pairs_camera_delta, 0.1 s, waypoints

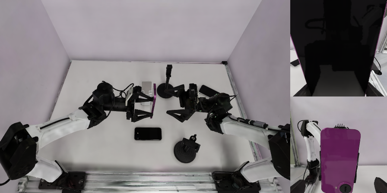R 92 19 657, -97 -12 -19, -1 -82 58, 94. L 19 40 680, 100 7 5, -2 79 -61, 71. Camera 888, 1 -55 -84

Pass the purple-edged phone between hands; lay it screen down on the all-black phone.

R: position x=-2 y=-10 z=-15 rotation rx=+1.6 ry=-0.3 rz=+1.4 grip=+1 | L: position x=+4 y=-19 z=-20 rotation rx=+3.2 ry=+1.2 rz=-3.4 grip=-13
